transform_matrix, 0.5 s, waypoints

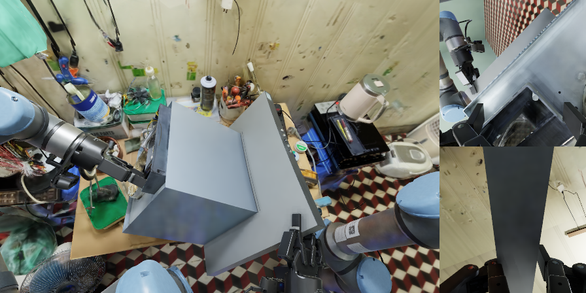R 178 -96 449, 95 -32 6, 25 83 50, 38. L 335 266 432, -45 -78 -43, 51 18 -84, 88. Camera 122 165 979, 46 -16 -87, -17 -98 9
right matrix: 0.206 0.249 0.946 0.178 0.460 0.829 -0.319 -0.096 -0.864 0.501 0.056 0.449; gripper: 0.038
left matrix: -0.736 0.509 -0.447 0.335 0.597 0.176 -0.783 0.266 -0.320 -0.843 -0.433 0.432; gripper: 0.088

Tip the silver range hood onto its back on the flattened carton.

right matrix: 0.196 0.231 0.953 0.182 0.465 0.834 -0.297 -0.101 -0.864 0.501 0.056 0.451; gripper: 0.000
left matrix: -0.733 0.495 -0.466 0.331 0.604 0.160 -0.781 0.262 -0.312 -0.854 -0.416 0.435; gripper: 0.087
